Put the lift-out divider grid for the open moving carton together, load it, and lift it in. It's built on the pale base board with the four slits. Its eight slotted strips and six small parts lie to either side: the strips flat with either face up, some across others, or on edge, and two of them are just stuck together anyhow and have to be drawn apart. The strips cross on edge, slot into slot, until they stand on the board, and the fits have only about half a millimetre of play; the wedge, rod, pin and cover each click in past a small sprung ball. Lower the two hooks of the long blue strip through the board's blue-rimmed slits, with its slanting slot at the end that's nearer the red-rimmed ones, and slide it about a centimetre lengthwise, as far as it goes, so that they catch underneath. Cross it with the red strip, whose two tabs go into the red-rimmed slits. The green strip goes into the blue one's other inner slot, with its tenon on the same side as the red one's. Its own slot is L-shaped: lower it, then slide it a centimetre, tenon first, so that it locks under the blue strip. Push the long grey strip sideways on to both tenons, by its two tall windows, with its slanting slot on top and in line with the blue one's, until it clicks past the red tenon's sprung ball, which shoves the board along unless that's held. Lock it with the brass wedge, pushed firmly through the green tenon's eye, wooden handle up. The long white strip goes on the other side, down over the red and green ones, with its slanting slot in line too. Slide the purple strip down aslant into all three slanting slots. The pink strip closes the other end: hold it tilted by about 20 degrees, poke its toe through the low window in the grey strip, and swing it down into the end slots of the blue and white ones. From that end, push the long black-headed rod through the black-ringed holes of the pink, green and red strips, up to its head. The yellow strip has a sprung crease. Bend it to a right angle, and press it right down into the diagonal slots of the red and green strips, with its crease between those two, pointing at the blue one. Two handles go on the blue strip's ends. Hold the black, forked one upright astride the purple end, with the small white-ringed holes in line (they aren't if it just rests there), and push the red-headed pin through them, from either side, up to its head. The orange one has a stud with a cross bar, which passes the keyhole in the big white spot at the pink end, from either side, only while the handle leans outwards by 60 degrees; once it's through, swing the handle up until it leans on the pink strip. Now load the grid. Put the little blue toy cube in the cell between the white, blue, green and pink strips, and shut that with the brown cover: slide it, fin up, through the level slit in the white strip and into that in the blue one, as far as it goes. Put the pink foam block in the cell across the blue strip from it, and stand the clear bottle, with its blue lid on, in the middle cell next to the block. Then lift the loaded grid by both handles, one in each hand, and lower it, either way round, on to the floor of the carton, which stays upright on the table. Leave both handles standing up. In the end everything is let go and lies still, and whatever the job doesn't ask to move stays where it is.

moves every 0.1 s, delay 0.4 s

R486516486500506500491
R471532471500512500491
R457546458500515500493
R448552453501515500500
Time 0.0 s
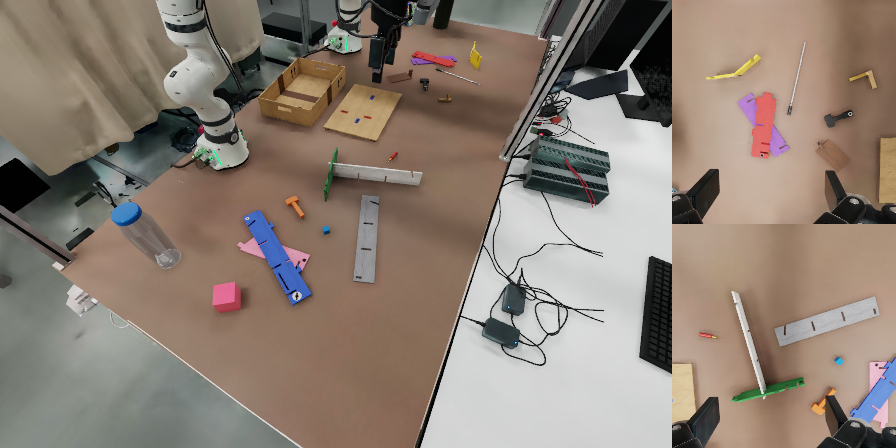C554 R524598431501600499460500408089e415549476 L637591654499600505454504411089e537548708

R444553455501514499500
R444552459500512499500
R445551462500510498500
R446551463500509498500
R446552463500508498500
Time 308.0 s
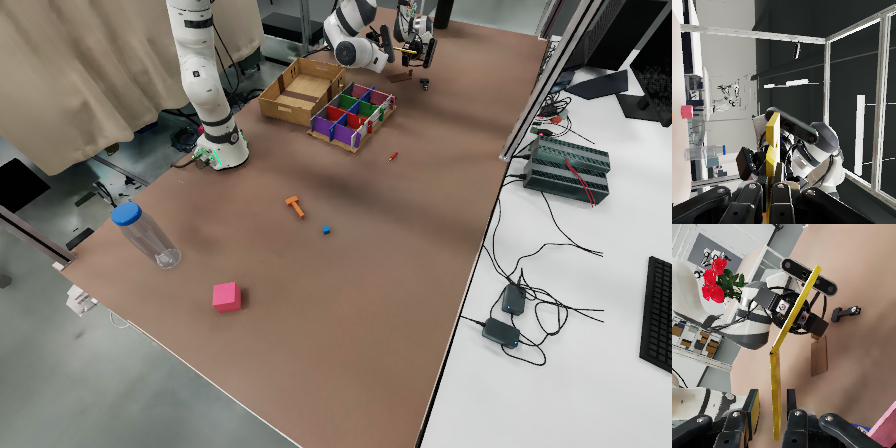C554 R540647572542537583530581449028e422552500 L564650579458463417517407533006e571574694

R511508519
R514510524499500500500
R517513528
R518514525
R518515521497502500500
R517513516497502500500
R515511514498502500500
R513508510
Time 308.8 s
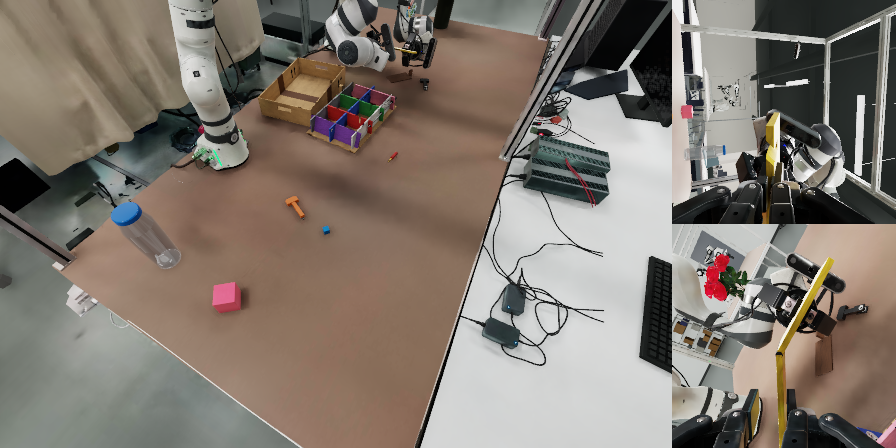C554 R541648577540537584531581450028e424553501 L564650579458463417517407533006e571574694

R511507507498502500500
R509506506498502500500
R508506506498502500500
R508506505498502500500
R508506505498502500500
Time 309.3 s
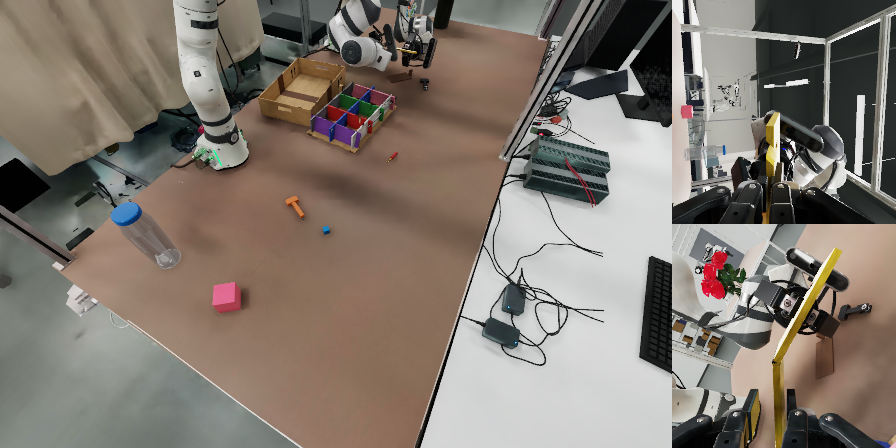C554 R544650581540537584531581449028e427555504 L564650579458463417517407533006e571574694

R507506505
R505504504
R503503502
hold
hold
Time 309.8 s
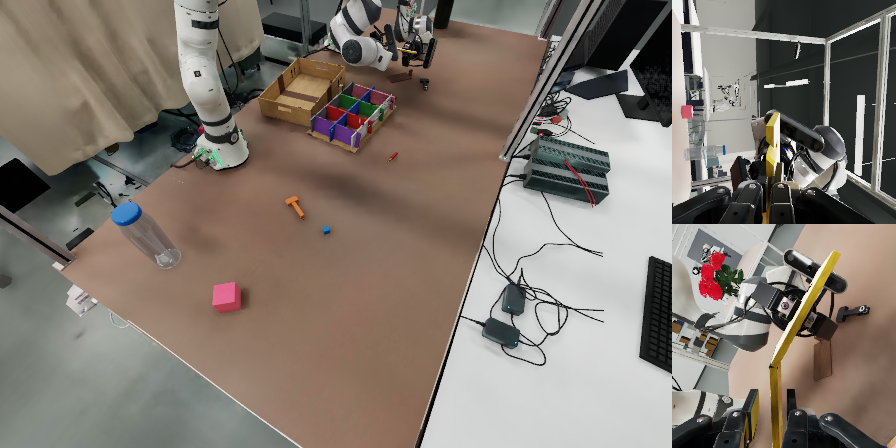C554 R545651581541538583530580448028e427555504 L564650579458463417517407533006e571574694

R500498499
R499498499
R499498499
R499499499
R499499499
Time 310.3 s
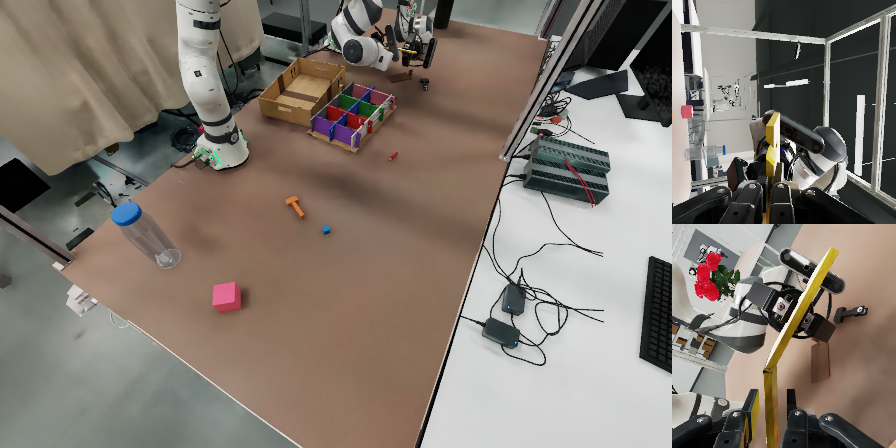C554 R546652583541539582530580447028e429556505 L564650579458463417517407533006e571574694

R499499499
R499499499
R499499499
R499499499500500500472
R499499499500500500472
R499499499500500500474
R499499499500500500484
R499499499500500500493
R499499499500500500493
R499499499500500500493
R499499499
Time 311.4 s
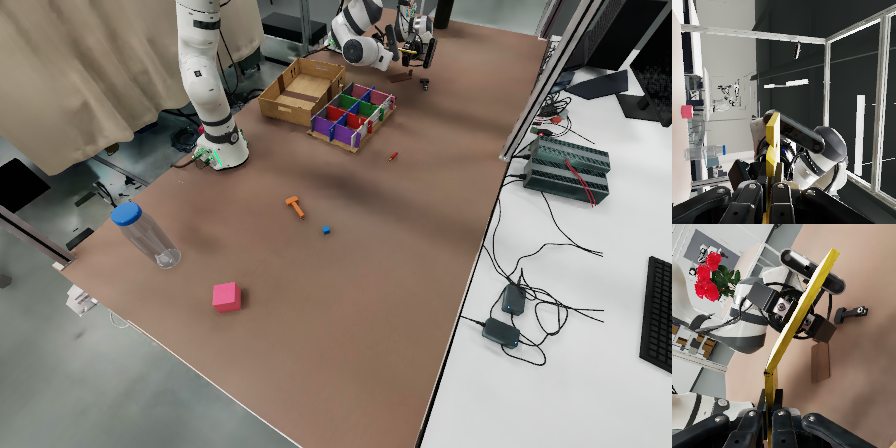C554 R546652583541539582530580447007e429556505 L564650579458463417517407533006e571574694

R499499499
R499499499
R499499499
R499499499 L500500500500500500520
R499499499 L500500500500500500520
R499499499 L500500500500500500519
L500500500500500500510
hold
R498501501
R499501501
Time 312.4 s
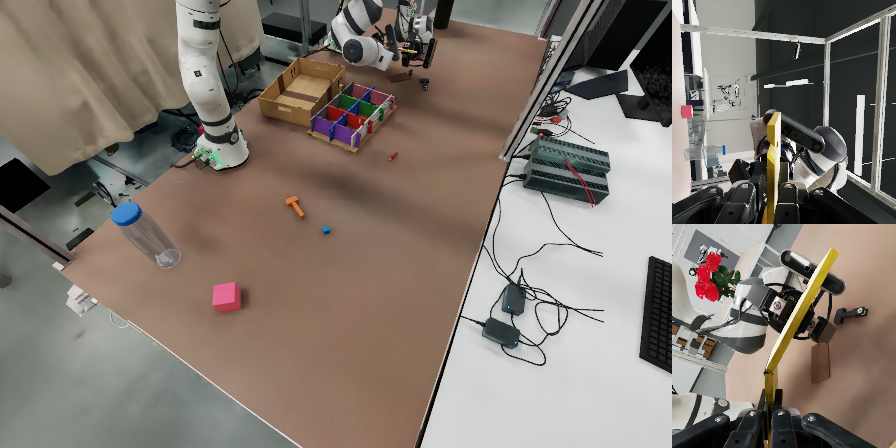C554 R546652582542539582530580447007e429556505 L564650579458462417517407533025e571574694

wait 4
L507507514
L514513528
L518517533501499494500
L519517532501498489500
R483495493494498498493 L511513521501498481500
R467489486487496496493 L501509511501498474500
R455487478479493495493 L493507502501499469500
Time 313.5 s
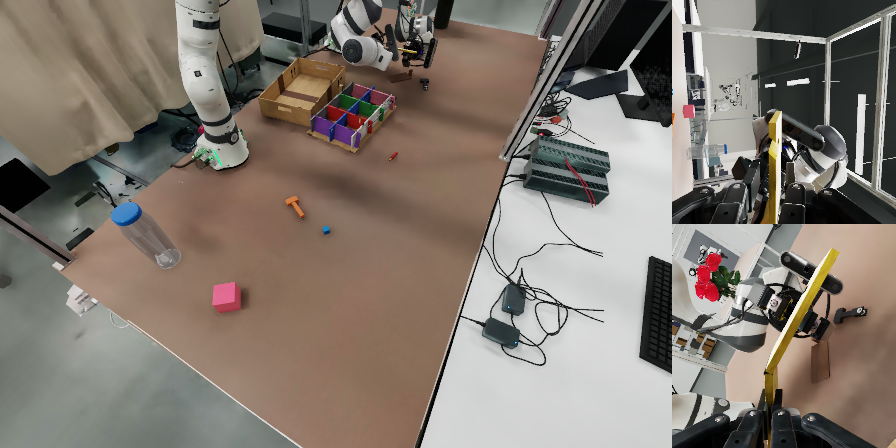C554 R546652582542539582530580447007e428556505 L566652582458463417516407533026e571574695

R448484473475490494493 L488507498503500466500
R446485468473489494493 L483508496503501465500
R447489465473488495493 L481509495503502464500
R449495462473487496493 L478510495503503464500
R451500461473487497493 L478512495502504465500
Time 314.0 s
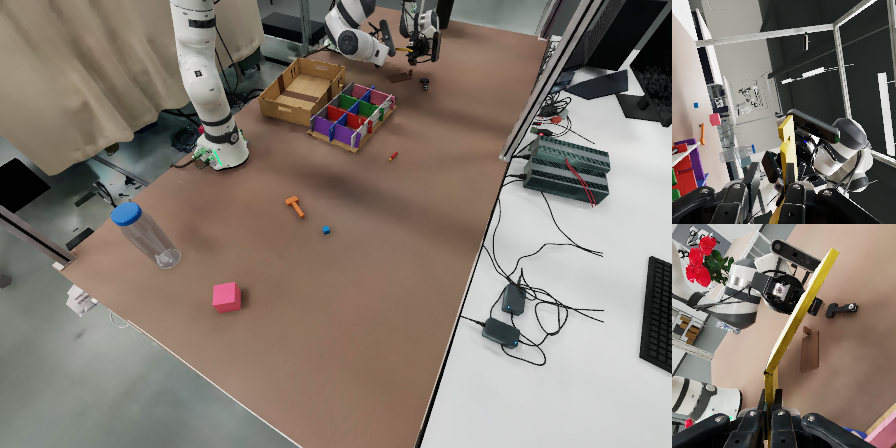C554 R538650578539550577538568437007e420552502 L571656588452476415489406533026e568570697

R454504460474486498493 L476512494502505465500
R456506461474486498493 L475512494501506466500
R461509461475485499493 L474512493501507466500
R465511460475485500493 L473512493501508466500
R470515460475484501493 L473512492500510467500
